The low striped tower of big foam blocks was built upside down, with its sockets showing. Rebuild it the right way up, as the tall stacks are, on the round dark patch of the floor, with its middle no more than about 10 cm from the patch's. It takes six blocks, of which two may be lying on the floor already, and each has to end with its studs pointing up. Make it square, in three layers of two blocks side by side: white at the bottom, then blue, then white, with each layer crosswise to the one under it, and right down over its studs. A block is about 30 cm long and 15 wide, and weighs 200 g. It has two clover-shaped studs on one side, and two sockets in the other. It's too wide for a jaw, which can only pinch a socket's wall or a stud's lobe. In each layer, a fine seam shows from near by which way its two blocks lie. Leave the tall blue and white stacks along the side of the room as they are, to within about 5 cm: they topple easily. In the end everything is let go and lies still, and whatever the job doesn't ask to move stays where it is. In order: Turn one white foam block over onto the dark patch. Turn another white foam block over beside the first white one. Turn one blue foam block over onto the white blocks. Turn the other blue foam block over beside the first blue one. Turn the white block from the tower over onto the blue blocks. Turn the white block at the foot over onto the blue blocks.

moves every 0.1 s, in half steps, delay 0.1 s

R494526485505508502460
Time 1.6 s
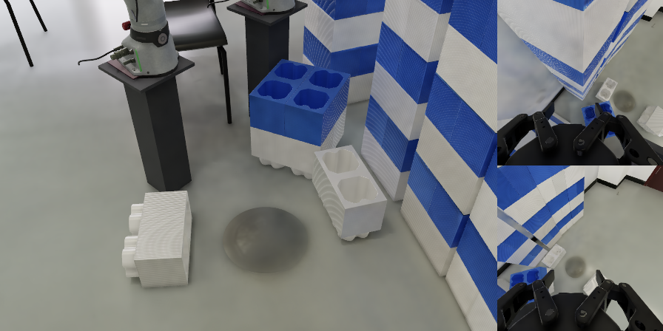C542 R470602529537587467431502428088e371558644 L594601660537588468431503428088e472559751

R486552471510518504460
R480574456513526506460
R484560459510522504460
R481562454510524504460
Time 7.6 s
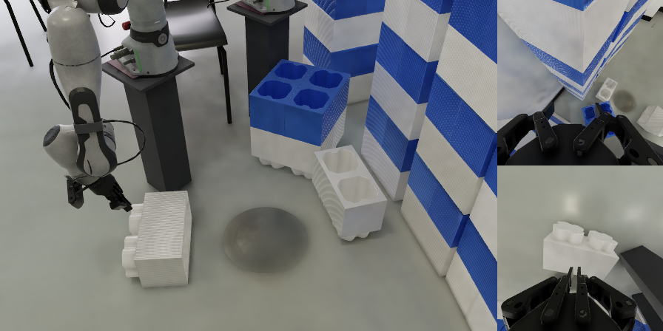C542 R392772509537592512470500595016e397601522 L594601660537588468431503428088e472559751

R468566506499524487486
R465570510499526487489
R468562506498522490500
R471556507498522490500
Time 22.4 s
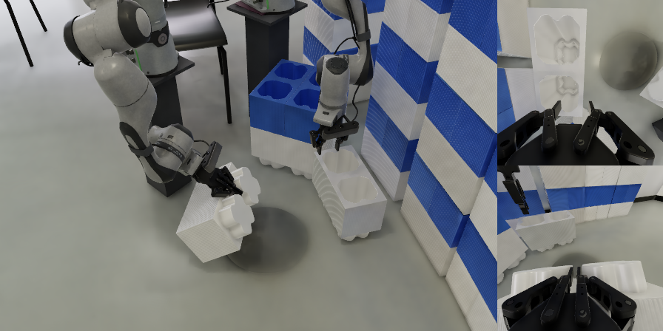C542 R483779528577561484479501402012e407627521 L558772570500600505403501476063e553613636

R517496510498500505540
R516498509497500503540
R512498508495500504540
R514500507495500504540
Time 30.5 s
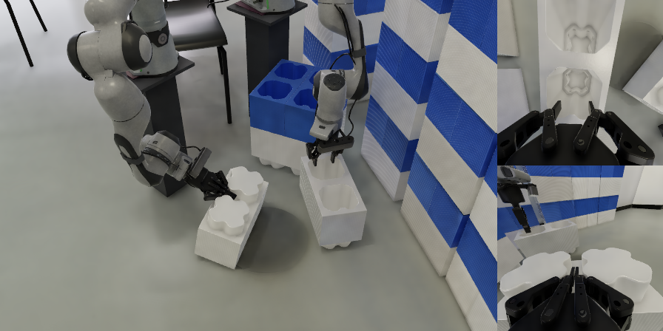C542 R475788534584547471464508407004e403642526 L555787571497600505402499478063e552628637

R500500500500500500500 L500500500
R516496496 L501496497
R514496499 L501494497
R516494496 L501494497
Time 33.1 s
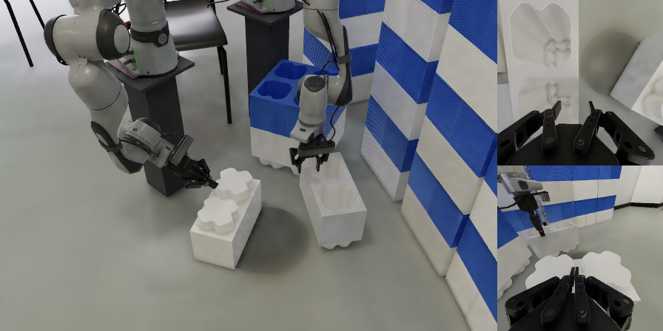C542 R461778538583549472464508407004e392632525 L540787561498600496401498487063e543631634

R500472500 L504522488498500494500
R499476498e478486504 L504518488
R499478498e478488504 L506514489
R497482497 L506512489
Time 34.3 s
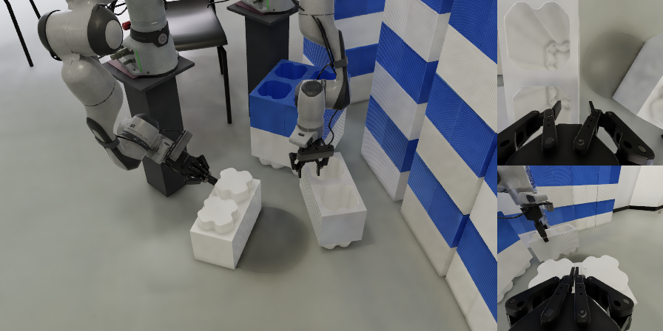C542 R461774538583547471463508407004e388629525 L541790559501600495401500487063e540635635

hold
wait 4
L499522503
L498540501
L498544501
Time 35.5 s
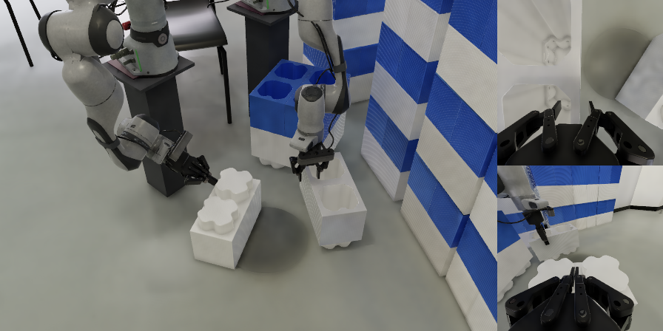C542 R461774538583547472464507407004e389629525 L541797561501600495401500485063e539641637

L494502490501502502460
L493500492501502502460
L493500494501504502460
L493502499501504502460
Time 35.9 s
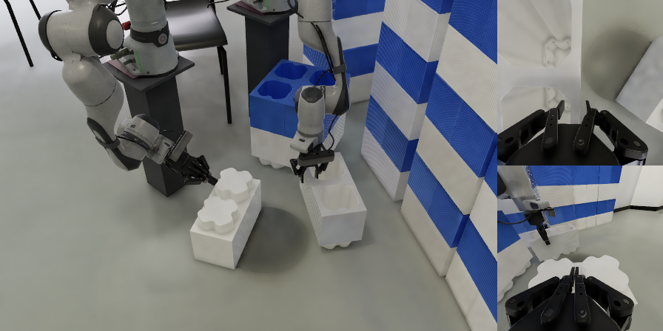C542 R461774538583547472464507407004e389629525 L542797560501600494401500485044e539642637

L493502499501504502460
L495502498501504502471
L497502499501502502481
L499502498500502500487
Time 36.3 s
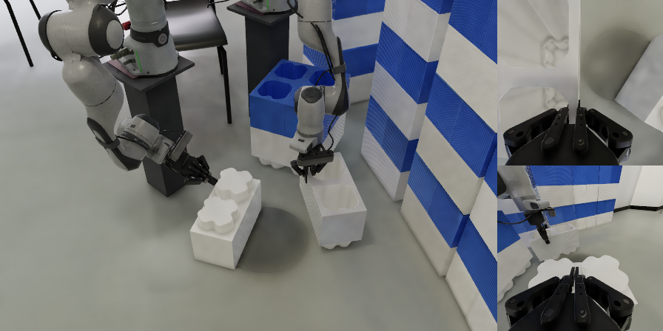C542 R461774538583547472464507407004e389629525 L541797560501600495401500486012e539643637

L500502500500502500488
L500502500500500500488
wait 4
L500490500
L500480500
L500462500
L500444500
L501446502
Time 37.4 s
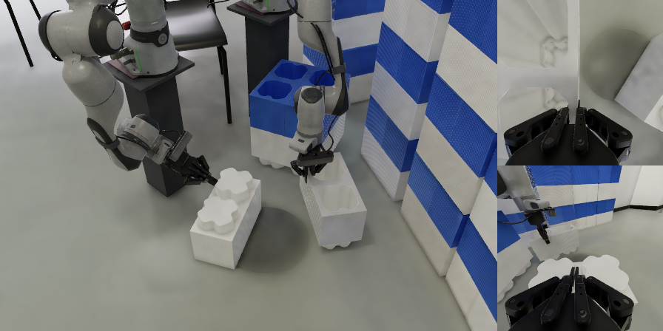C542 R461774538583547472464508407004e389629525 L541796559500600495401500486012e539642637

L501450504e499434477
L501460508e499444481
L502470510
L504474511
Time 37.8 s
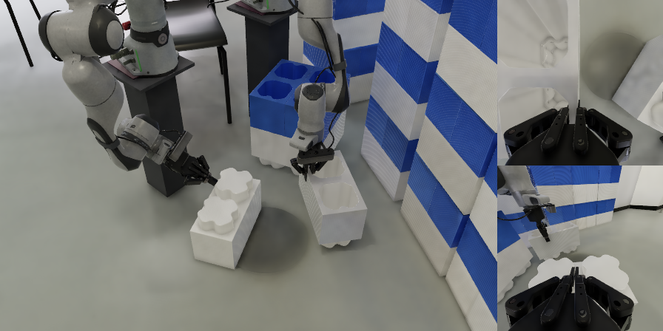C542 R461774538583547472464508407004e389629525 L540793558499600495401498486012e539639636

L506476509
L504478511
L500486517
L494496522
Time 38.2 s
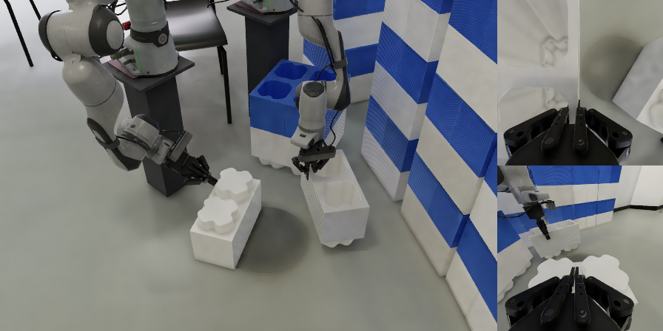C542 R461774538583547472464508407004e389629525 L542790557500600493401500487012e539636635

L491506525
L491510521
L494510513
L499506503
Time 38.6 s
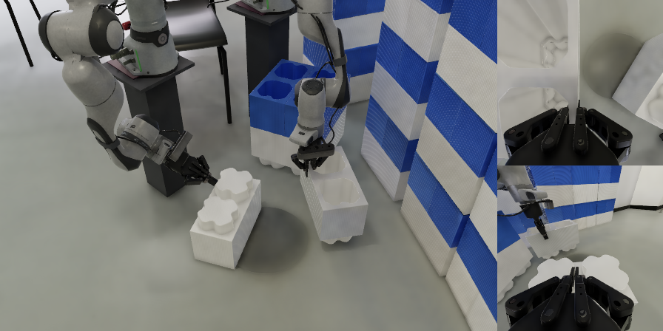C542 R461774538583547472464508407004e389629525 L541789560500600495401500487012e539633634

L500502496
L501502491
L501502493
L501502493
L501502493
L501502493
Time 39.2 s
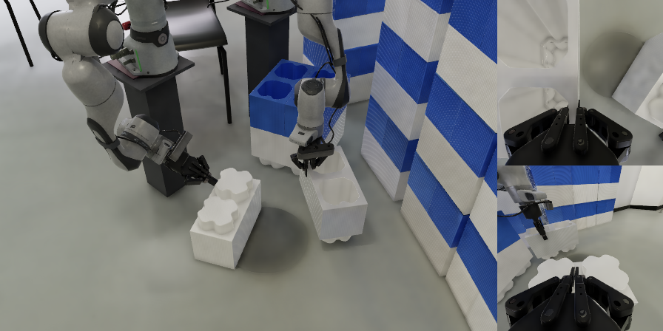C542 R461774538583547472464508407004e389629525 L541789560500600495401500486012e539633634

L500502496
L499504498
L500506500
L498506501
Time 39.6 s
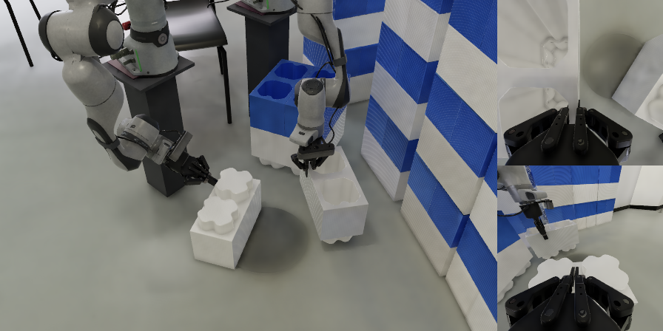C542 R461774538583547471464508407004e389629525 L541789559500600495401500486012e539633634

L498506501
R509488494485500495540 L506484483502490506490
R517478489472498490540 L515462462507480512490
R518478491470498490540 L516454459508478514490
R519472493466496490540 L520438453509474516490
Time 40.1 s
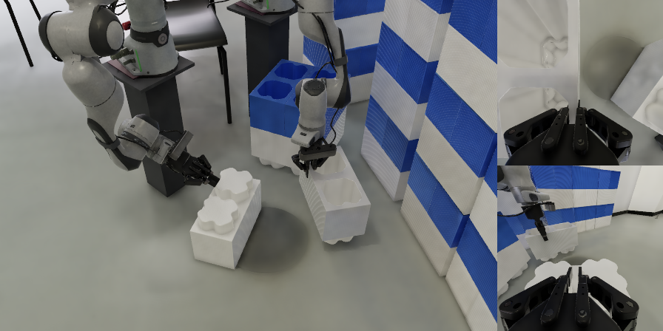C542 R463772536585542468463502407026e388630526 L542786556498600496402498479012e540633634

R520466492459494489540 L518428454509472518490
R518466491461494488540 L511430463509474518490
R518462491461496488538 L505420464509472518490
R518458491458496487529 L502414467510472520490
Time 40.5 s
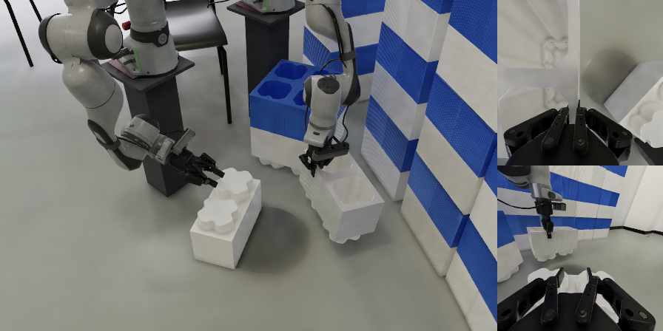C542 R466768535587533463465489407057e387632527 L545779549493600498406493468012e543631635

R519460493461496488520 L499416470510472520490
R522450491455496486511e489522511 L500398468511468522490
R527442487449494486500e493522509 L498384464512464523490
R532432487444494484500 L496368463512462525490e517426495
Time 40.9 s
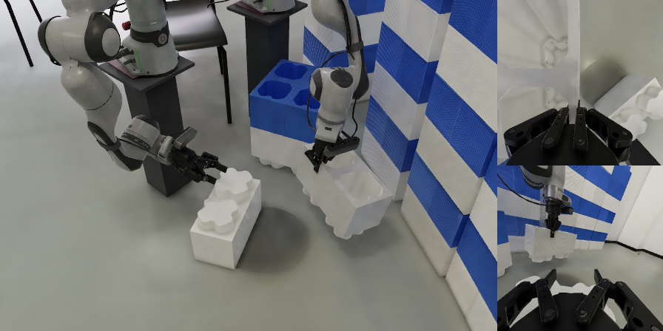C542 R470760532589518458464471411082e385635528 L546765542484599500414486451012e546625634

R532428489444492484500 L494356464515460526490e518422497
R532424489443494482500 L491352467515460526490
R534422488441494483500 L488350470515460526490
R533420487441494483500e504516505 L488354475513460527490
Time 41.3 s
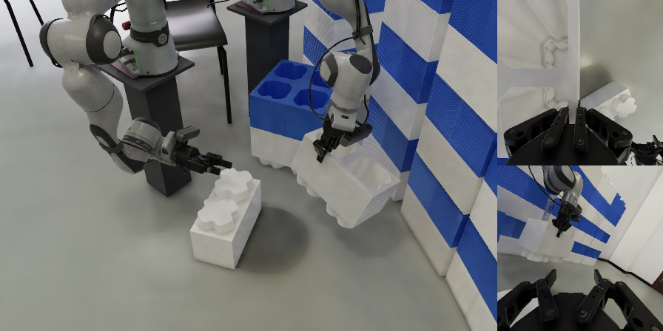C542 R474749530591498459463452421082e386637528 L546746534473596500429480433012e548617634

R533418487441496483500e507514501 L487356477513460527490
R534418488441494483500 L484358483513460527490
R536420494441492483500 L481360486515460526490
R537420496439492483500 L480362489515460526490
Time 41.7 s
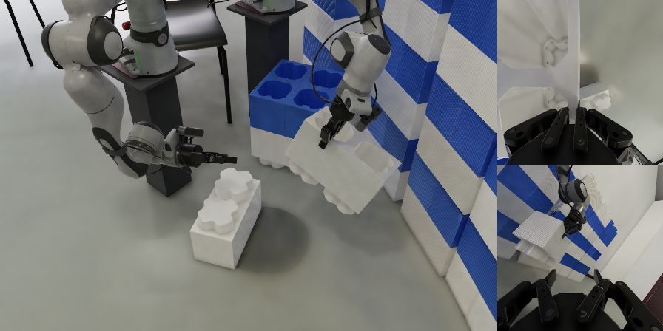C542 R478736526590479462458435436082e386638528 L545726529462592497448476418012e551608635

R535422497439492483500 L477364492513460527490
R533424497439492483500 L479368496513460527490
R532426500441492483500e537504490 L478372500514460529490
R530430501441492483500e542502487 L479376506516460528490
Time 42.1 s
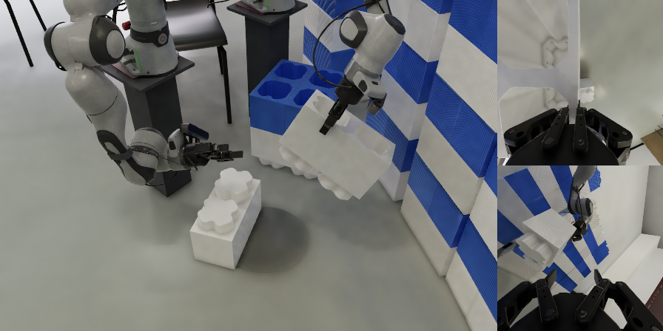C542 R483724524588462472453424455082e389638528 L544709523452587492470475408012e553600636

R531432503439492483500 L478380509515460526490
R530436505439492483500 L477386512515462526490
R527438504439492481500 L475392514515462526490
R521444504439492483500 L476398516515462526490
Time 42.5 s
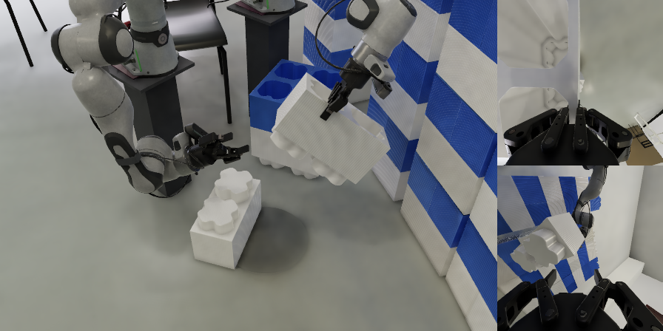C542 R487716523585450484447419474082e394638526 L542695521445582486491478403012e555594639

R517448504439492483500e545496488 L479404517515460526490
R516456507439492483500e549496487 L481412518514460525490
R516460509438492484500 L483418517512460525490
R517466510438490484500 L483426517512458523490
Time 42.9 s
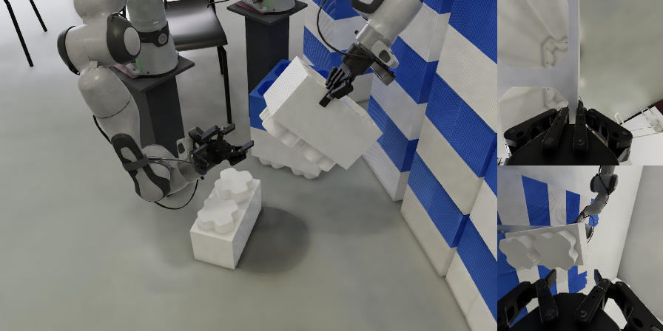C542 R489708522580440501440420495082e398637525 L540683519438576479514484402012e556587642

R514470509438492484500 L483432517512458523490e500420539
R508480510445492486500 L487444520512462519490e497426536
R504488509452494487500e543500494 L489454522510468515490
R500494511456494487500e543500496 L494462524510470513490
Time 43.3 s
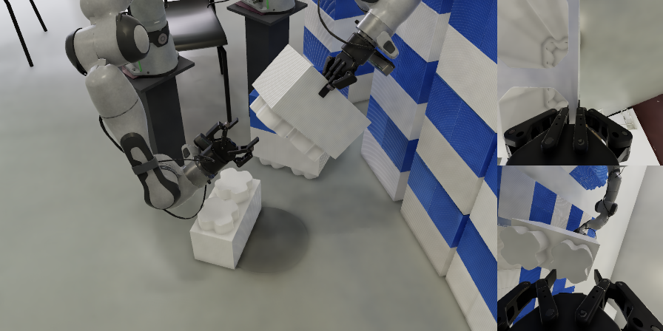C542 R492703522575437519434426515082e404637524 L538675518434569470534492406012e557580645

R499500513467494492500 L496470523508478510490
R498506516460492490500 L496470523509474512490
R495510515454492488500 L495468519510468513490
R492512512461494490500 L495472519507472512490
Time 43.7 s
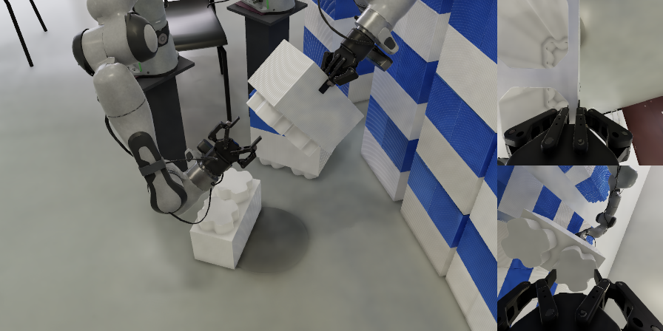C542 R493702522571437531430434526082e409637523 L538673518434566465546499411012e557576647

R493512509474494493500 L494476522505482507490
R493512509483496496500e520508501 L496480523503490503490
R492512512490498497500e514508503 L497482520
R492512512493498499500 L499482518
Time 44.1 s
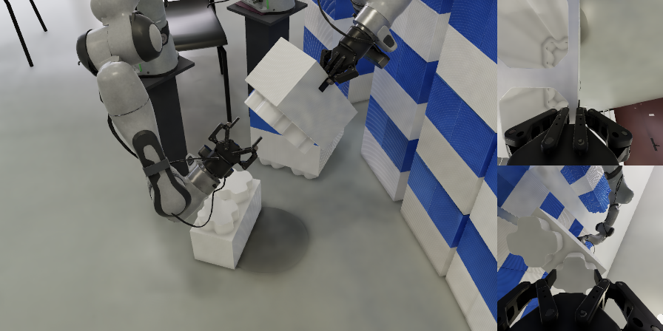C542 R493702522569439540428439533082e411638523 L537671519435565461554503416011e557573649

R493510509493498499500 L499482518
R493508505 L497486519
R495504504 L496492517
R497502503 L496498510
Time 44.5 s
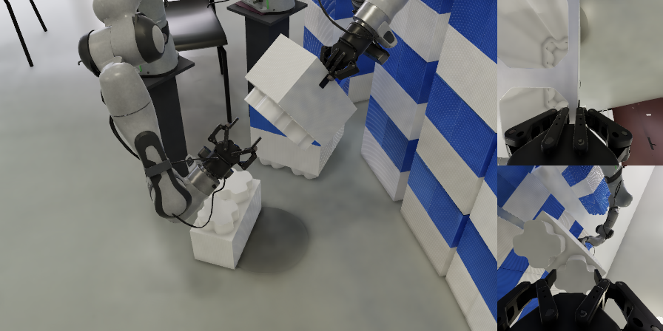C542 R493703523568440541427441534082e412638523 L538669520435565459555503417011e557571650

L497502503
L497504499
L500504496
L500502496
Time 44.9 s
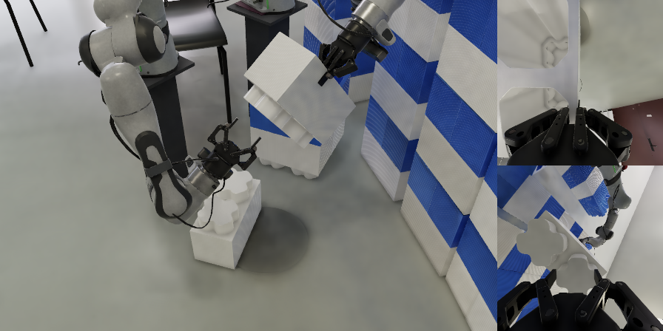C542 R492704524568440542427441534082e413638524 L537669522436565460555504417011e557570651

L501502493
L501502493
L501500493
L501500493
L501500493
L501500493
R514486509 L502502495
R530472520502498499500 L500502496
R544456530 L500504496
R557444535 L499504496
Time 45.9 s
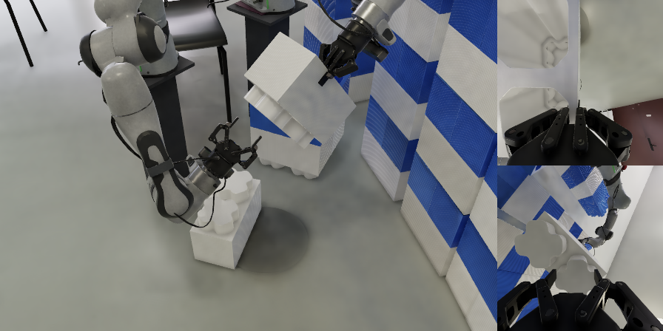C542 R493703525567439542426441533082e414638523 L537669521436565460556503417011e557570651

R564438535
R569438533500502506500e537416481
R565444528501504508500e535418484
R558450526499504509500
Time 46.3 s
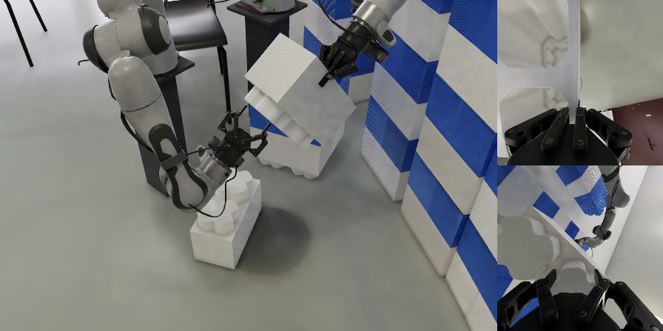C542 R502694531564436543423444531082e418632522 L537669521435565459556503417011e557570650

R542466518499504509500
R529478508499506509500
R516490498499508509500
R510496492501508508500
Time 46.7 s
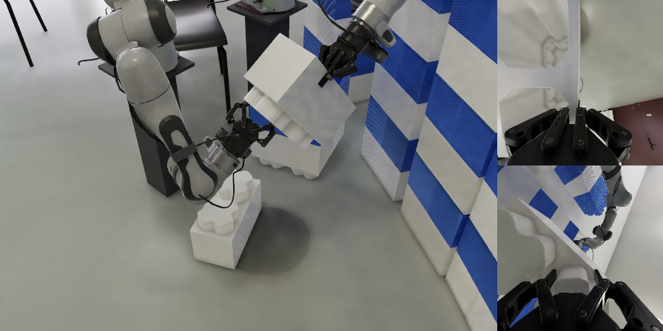C542 R505690534564437544423444531082e422627521 L537669521435565459555503417011e557570650

R510498492501506508460
R509500490501506508460e501480497
R511498489501506508460
R512498491501506508460
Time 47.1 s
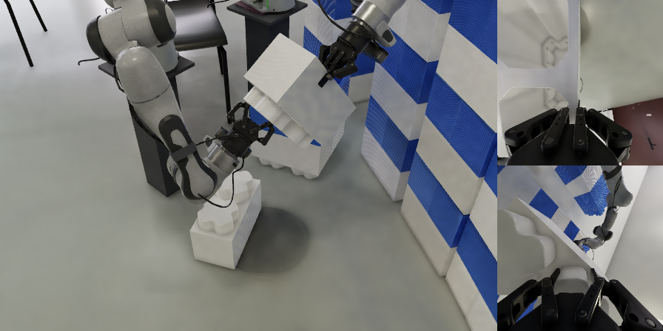C542 R505691534565438544424443531064e422626521 L537669521435565460555503417011e557570650

R510494494500504506460 L503500503
R511492496502504506460 L505500502
R511494496500504506460 L503502503
R509494496500502504460 L504502505
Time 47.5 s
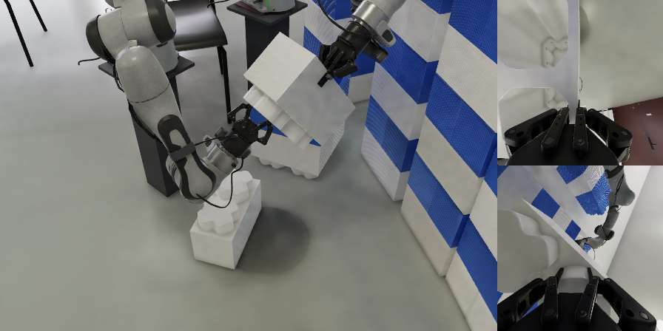C542 R506691533566438542425442532054e422625520 L537669520435564459555503417012e557570650

R508496499 L502504506
R506496498 L500504504
R504498499 L496504506
L496504506
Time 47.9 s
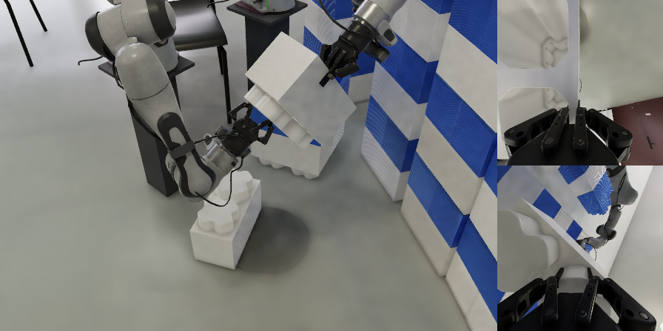C542 R506690533568440543427441533054e422623520 L538669520435564459556503417012e557570651

L493504505
L493504505
L493504505
L493504505
L493504505
L493504505
L493504505
L493504505
L493504505
L493504505
L493504505
L493504505
L495504504
R502498499502500499515 L495504504
R502498499502500499515 L495504504
R502498499502500499515 L493504505
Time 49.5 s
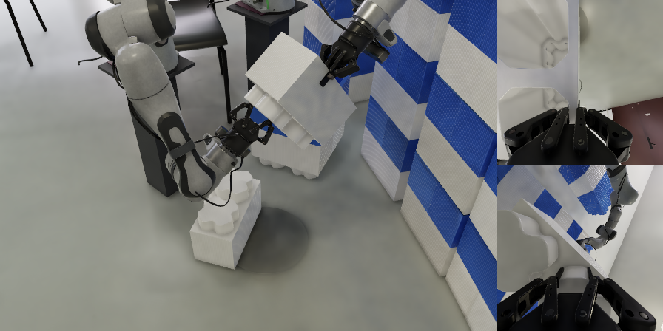C542 R507690533568440542427441533057e422623520 L538669521436565459555503417012e557570650

R498502501502500499509
R490508502 L510488494
R489508500 L512486493
R489508500 L512488493
R489508500 L512488493
R489508500 L512488493
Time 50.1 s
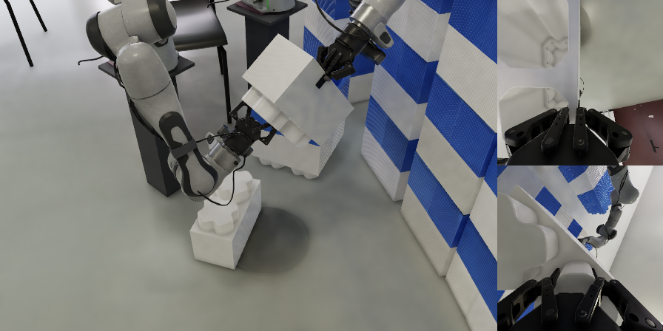C542 R508690533567439542426441533069e422623520 L536671522435565461555504416011e557570650

R492506501 L510490494
R494504500 L507492495
R498494494 L501496497
R501488487
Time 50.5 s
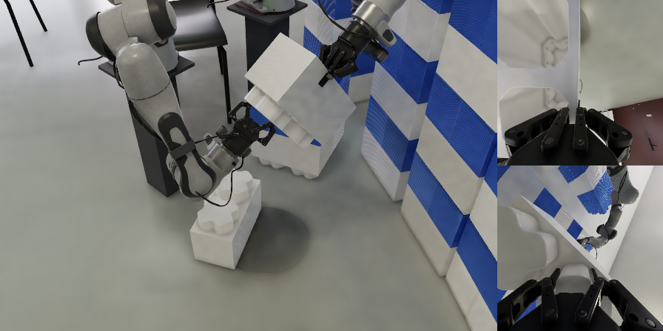C542 R507690533568439542426441533069e422624520 L538669521436565460555503417011e557570651

R502488488
R503492490
R504492494498500501460
R505492496498500501460
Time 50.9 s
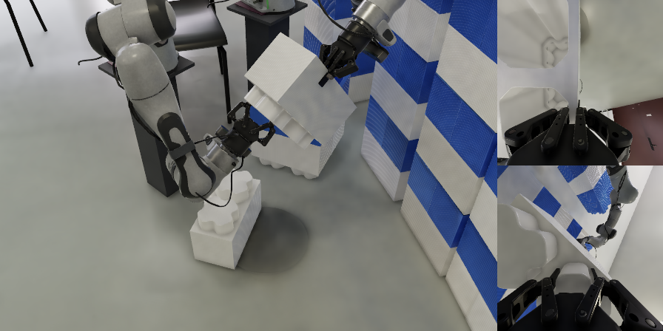C542 R507690532567439542426441533067e422624520 L537669521436565460555503417011e557570651

R505492496500500500460
R505492496500500500460
R505492496500500500460
R505492496500500500460
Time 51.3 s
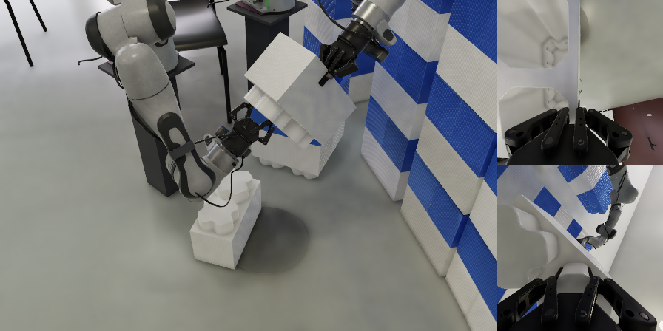C542 R507690532567439542426441533055e422624520 L537669521436565460555503417011e557570651

R503494497500500500460
R503494497 L498504501
R504494499 L498504501
R504496499 L498506501
R504496499 L498506501
R502496499 L496506501
R502496499 L497506503
L497506503
L497506503
L497506503
L497506503
L497506503
L497506503
L497506503
L496506501
L496506501
L496506501
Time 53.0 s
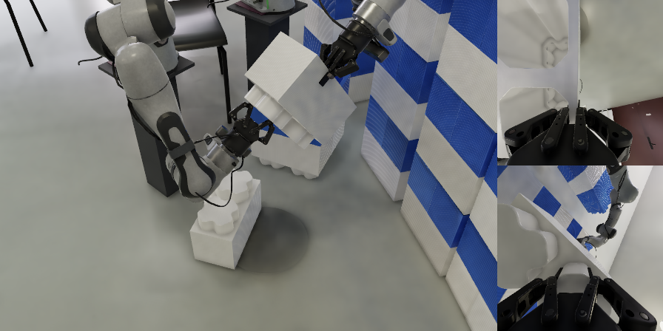C542 R507689532567439542426441532055e422623520 L538668521436565459555503417012e557570651

L496506501
L496506501
L496506501
L496506501
L494506502
L494506502500502500540
L494506502500502500540
L494506502500502500540
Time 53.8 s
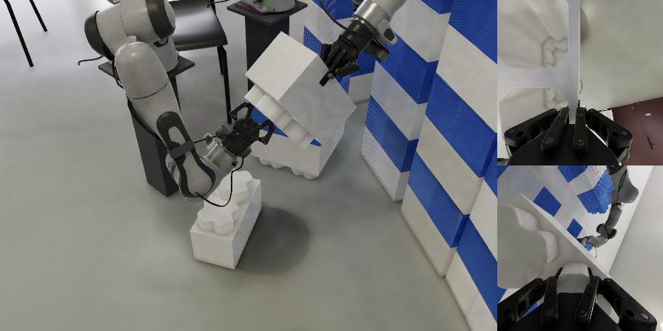C542 R508688531567439542426441533055e422623520 L537669521435564460555504417022e557570651

R497506503 L501500497499500498540
R491516504 L509492494497500497532
R489520504 L514486492497498497522
R491518504 L514486492497498497512
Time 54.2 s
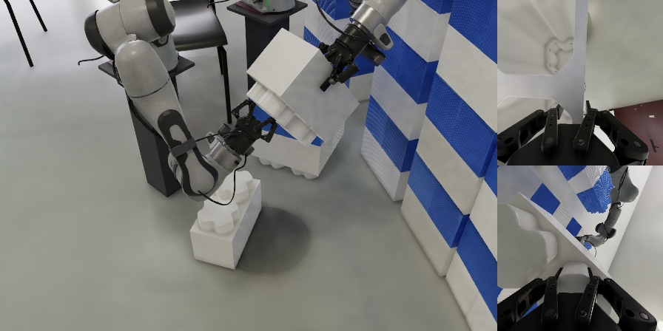C542 R508687531567439542426442533055e422622520 L535671522434564461554505416061e557571650

R493516503 L515486494
R497510503 L511490496
R501508502 L508494499
R503504503 L504498500
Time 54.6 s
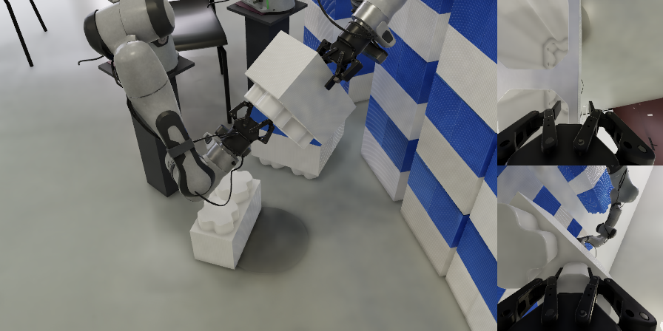C542 R507689531568439542427441533055e421622520 L537669521435564460555504416064e557571650

R503504501
R504502500 L501504502
L499504503
L499504503
R499504496 L507496508
R493508494 L517488515
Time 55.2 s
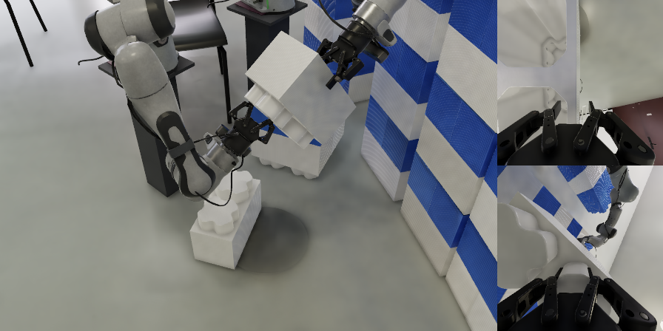C542 R507689532568439542427440532055e421623520 L537669521435564460555503417064e558570651

R486514491 L534472525
R478518487 L547458537
R477520486487496510490 L543462549509490501500
R479518485475494519490 L535474559516480502500
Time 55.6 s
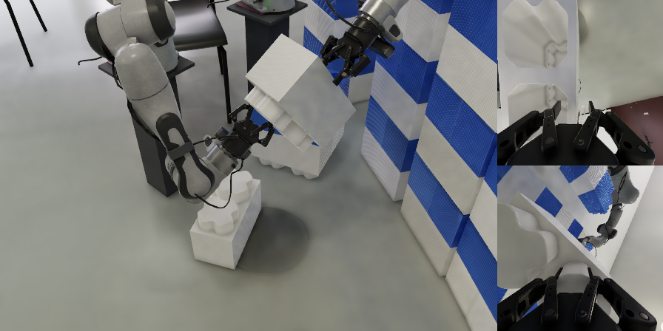C542 R506692530569441542427440534055e421623520 L544665523437565458557502418064e558567653

R484520487464490528490 L522490571523470504500
R488518492457486532490 L515502574527462504500
R493520499451484535490 L510512580527458504500
R495522504450484535490 L511516586527456502500
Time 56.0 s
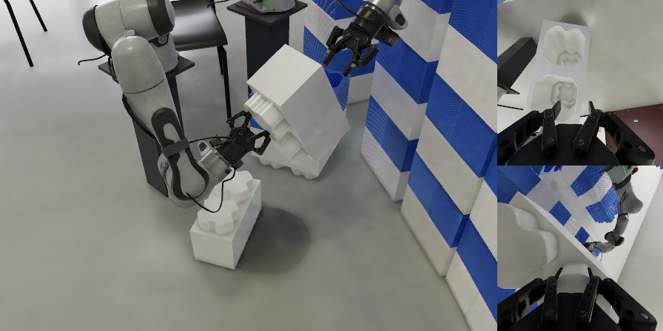C542 R505696526574455550434437540055e422618520 L548665530442568456566509426064e557561658

R496530512450484535490 L514522594527454502500
R493536516450486535490 L516526599527454502500
R491544516451486535490 L515530602527454504500
R489546515453486534490 L513532602527456504500
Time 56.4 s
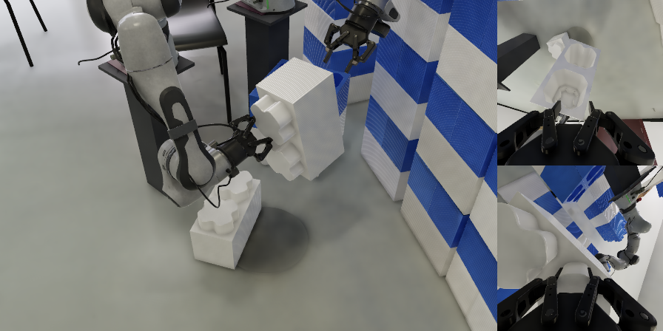C542 R508704524576484563443437553055e428606520 L552671543452575453581517444064e553553664

R485532517465490525490 L506522579520466503500
R484534515467490524490 L505522576519466503500
R484542515467490524490 L505526576519464503500
R482538514470490523490 L503522566517468504500
